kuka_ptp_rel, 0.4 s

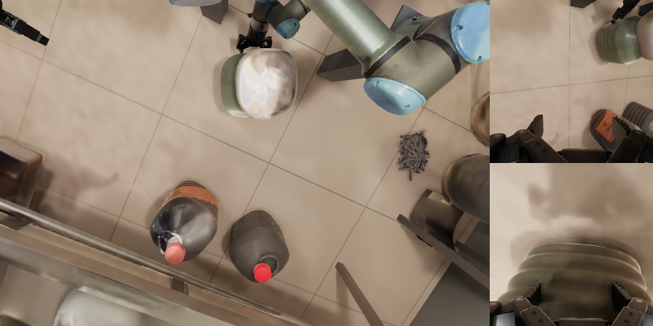R joints 156 17 88 -173 -62 214, -122 71 113, -57 -12 -81, 40 -91 -14, 88. L joints 206 -59 114 -129 -71 -65, -402 621 637, -18 -41 -89, 1 -91 42, 87. Camera -314 85 1531, -18 -14 -97, 43 -90 5

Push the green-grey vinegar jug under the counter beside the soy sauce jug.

R: PTP_REL {A1 -0.67, A2 0.29, A3 -0.50, A4 0.56, A5 -0.46, A6 -0.76}
R: GRIP(87.6)
L: GRIP(87.1)
